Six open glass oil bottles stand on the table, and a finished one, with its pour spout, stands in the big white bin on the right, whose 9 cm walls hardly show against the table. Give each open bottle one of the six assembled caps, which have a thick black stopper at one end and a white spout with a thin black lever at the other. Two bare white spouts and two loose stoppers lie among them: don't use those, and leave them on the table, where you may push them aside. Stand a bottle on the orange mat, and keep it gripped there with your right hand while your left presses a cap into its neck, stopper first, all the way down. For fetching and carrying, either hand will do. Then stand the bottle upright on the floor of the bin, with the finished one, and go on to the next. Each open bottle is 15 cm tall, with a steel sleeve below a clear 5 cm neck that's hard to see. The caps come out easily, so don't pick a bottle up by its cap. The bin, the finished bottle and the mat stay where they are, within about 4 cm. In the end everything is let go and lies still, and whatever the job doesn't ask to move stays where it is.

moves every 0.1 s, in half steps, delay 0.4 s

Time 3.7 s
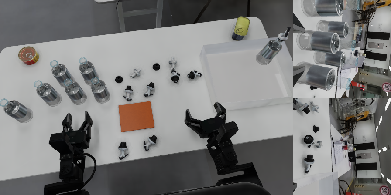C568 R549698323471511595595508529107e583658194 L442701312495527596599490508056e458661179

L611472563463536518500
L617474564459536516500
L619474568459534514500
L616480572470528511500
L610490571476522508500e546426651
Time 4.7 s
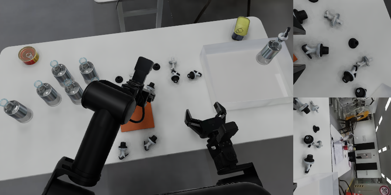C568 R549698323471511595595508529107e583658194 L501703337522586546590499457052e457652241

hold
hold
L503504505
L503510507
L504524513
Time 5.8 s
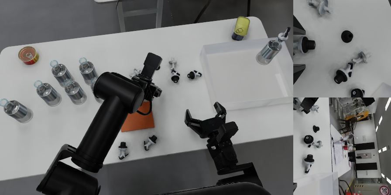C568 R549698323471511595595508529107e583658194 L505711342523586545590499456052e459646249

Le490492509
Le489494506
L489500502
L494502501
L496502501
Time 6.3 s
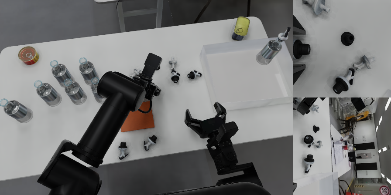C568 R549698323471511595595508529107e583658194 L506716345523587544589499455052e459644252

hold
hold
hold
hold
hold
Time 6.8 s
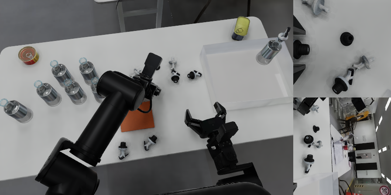C568 R549698323471511595595508529107e583658194 L505716345522587545590500455052e458643253

R500500500500500500469 L500500500500500500460
R500500500500500500469 L500498500500500500460
R500500500500500500476 L500498500500500500460
R500500500500500500494 L500498500500500500467
L500498500500500500467
L500500500500500500467
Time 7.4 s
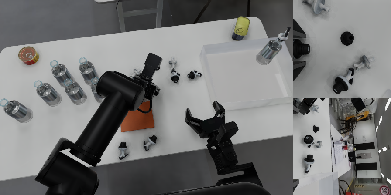C568 R549698323471511595595508529082e583658194 L505716345522587545590500455034e458643253

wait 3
L500478500
L500458500
Re537498512 L491430490494492487490
Re548498516 L482418475485482477490
R496500499 L472432471479470468490e474510488
L479454466474466459490e484514483
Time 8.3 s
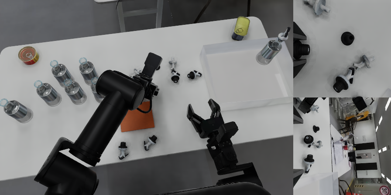C568 R549698323471511595595508529076e583658194 L505713345522587544589500455034e457643252

Re544496517 L467472468470464459490
Re555494523 L477474468469462456490
L485476467469462454490
L479480468469462456490
Re536494518 L477484466468464458490
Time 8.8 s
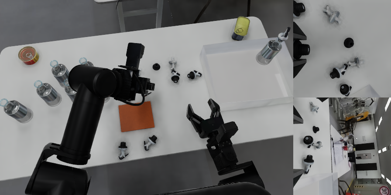C568 R549697323471510595596509528076e588658196 L500698338535587535593471477034e453645250

Re541494521 L479486464468464458490
L481486465468464458490
L482488463468464458490
R484496499 L482484463468464458490
R467490501e517498519 L482484461468464458490
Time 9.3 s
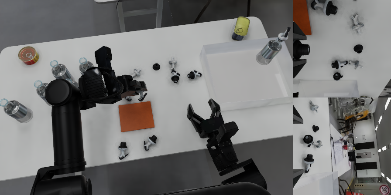C568 R549697323471510595595509528076e595657199 L495689330557577528575437518034e454650243

R425486502496490497500e516502529 L484484461470466461490
R396488503493480493500 L484484461470466461490
R378484502492472489500 L482482461470466459490e502526415
R374484504490466486500 L482484461470466459490e502520413
R372480503490462486500 L480486460468466460490
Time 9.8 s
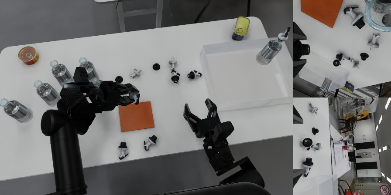C568 R544697323470512595595508529076e597657202 L490683322574559531536426557034e455658229

R371480505492464489500 L482482461468466460490
R371482505492464487500 L482478463470464459490e508506414
R370482503490464486500e472504595 L482478463470464459490e502502413
R371478505490464486500 L482484459470468463490
R371482505492464487500 L482482461470466461490
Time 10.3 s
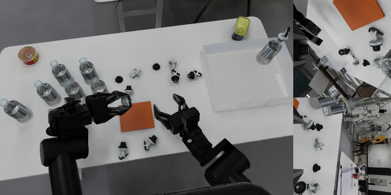C568 R510695324445527579583502556076e594659216 L484675314581538544483443580034e457663207

R381488511495476491500 L476474460470464459490e505490418
R390496515497484493500 L473472453470466461490e499484417
R420510515499492496500e453484565 L469468442477474470490
R452514523e473482554 L464462435483482479490
R485516516 L476486460489490490490e503486456
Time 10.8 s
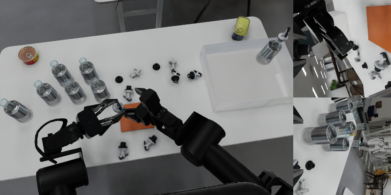C568 R478692325429540558563501577076e583660235 L479668306575521563440480578034e461663189

R497508504 L494512485
R506508499 L503516496
R506508499e512494514 L502508498
R506508499e512494514 L500504498
R506506503 L500504498
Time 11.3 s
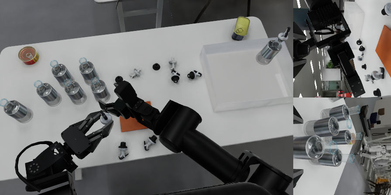C568 R465693328427541555560501580076e574658246 L473663296569518570428500570034e462660176

R502504500
hold
hold
hold
hold
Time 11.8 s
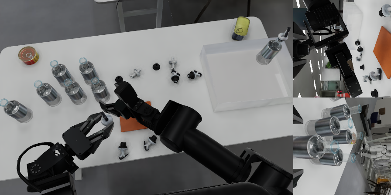C568 R466693328428542555560500580076e575657247 L473663295569518570429501570034e462660175

hold
hold
R495504505
R488510512
R470518521
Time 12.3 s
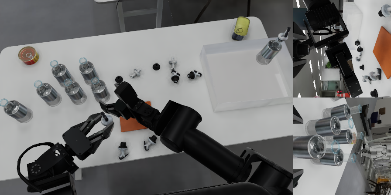C568 R466694328428542555561500580076e574657248 L473664295569518570428501570034e462660175

R457524529e457478542
R452524533e452472549
R455522537
R464516524
R473512516
R487506508e489484520
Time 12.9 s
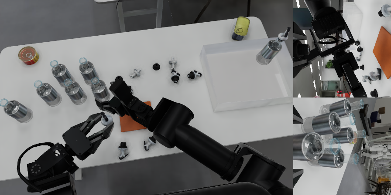C568 R460698333428542555561501579076e569655252 L473664295569518570428501570034e462660175

R495500503
hold
hold
hold
hold
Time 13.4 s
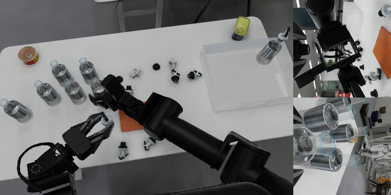C568 R453702338428542555561500580076e560650259 L473664295569518570428501570034e462660175

R498500500498500500460 L504498503
R498500500498500500460 L507496505
R498498500500500500460 L498482489
R498498500500500500460e506492515 L484470473
R507480495500500500460e527492519 L484474473
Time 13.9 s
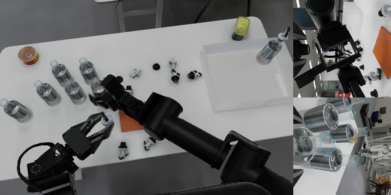C568 R454702338428542555561500580065e561650259 L473664295569519570428501570034e462660174

R517462493502498498460 L493482481
R548456467502492500490 L522496514
R576462442500484502490 L544512544
R605486428498476500490 L559520562e491514543
R610496421498470500490 L560522567502502498490e488514547
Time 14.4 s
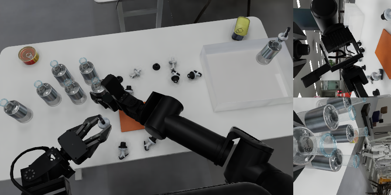C568 R455700337428543555561500579058e565649261 L472660292569518570428501570034e462659173

R605512426498472500490 L556526564
R600520433498478502490 L555526564
R562534457498488500490 L546524552
R530544479 L538522543e486506534
R504526487 L524520528e478504521
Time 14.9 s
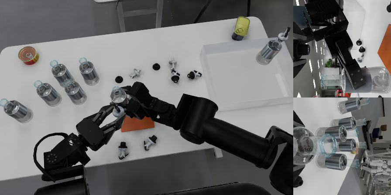C568 R479694321418542539542499591058e594648258 L484665305568519571428501569034e461662181

R501512492 L516520517
R497500495 L507510507
R496500497 L501502504
R496500497 L500496502
hold
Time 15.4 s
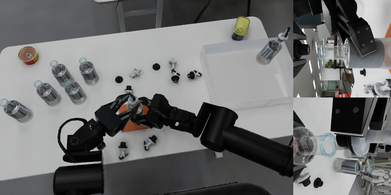C568 R488700316416543534537499593058e604647254 L492671314569518570428501570034e460663189

hold
hold
hold
hold
hold
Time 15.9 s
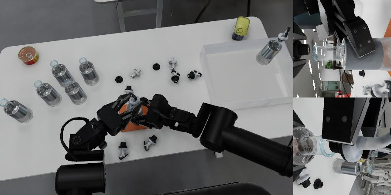C568 R487700315416542534537500593058e604647254 L492672314569518570429501570034e460663189

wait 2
R500500500 L494504501
R500502500 L490508500
L488510500
L494506499
hold
L498506498
L498512498
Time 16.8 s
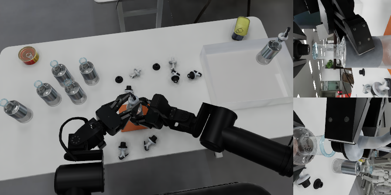C568 R487700316416542534537500593058e604647254 L491673315569518570428500570034e459663190

L498514498
L500516498
L500518498e488498496
L500516498e487498496
L500516498
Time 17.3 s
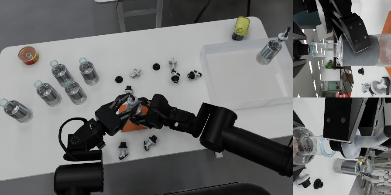C568 R487700316416542534537500593058e604647254 L491674315569518570429500570034e459663190

L500518498
L500516498
L500516498
L500518498
L500516498
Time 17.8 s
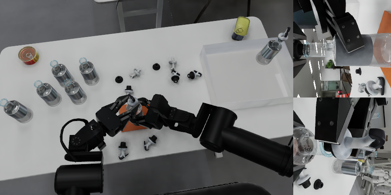C568 R487700315416542534537500593058e604647254 L491677315569518570428500570034e457663189

L500518498
L500524498
L498526498
R500500500 L500500500500500500490
hold
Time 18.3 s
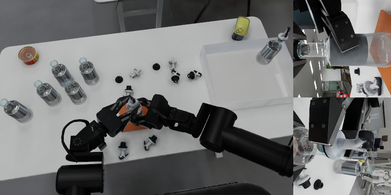C568 R487701315416542534537500593058e604647254 L491678315569517570429499570034e457663190

hold
hold
hold
L500504500500500500540
L500504500500500500540
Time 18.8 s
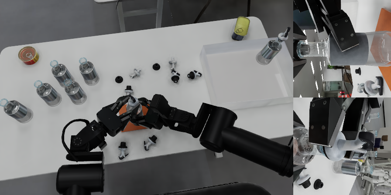C568 R487700315416542534537500593058e604647254 L491678315569516571429499570034e457663190

L500502500500500500537
L500500500500500500518
L500500500500500500505
hold
hold
hold
